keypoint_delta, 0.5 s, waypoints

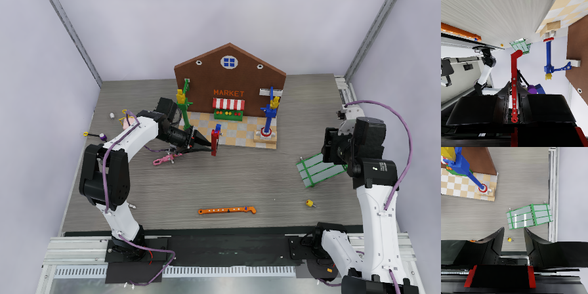R 323 730 409, -1 65 76, 100 -1 2, 46. L -51 797 460, 82 56 -10, 21 -14 97, 12. Camera 966, -2 87 50, 100 2 0

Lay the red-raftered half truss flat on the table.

R500500500 L501500500507487477512482500
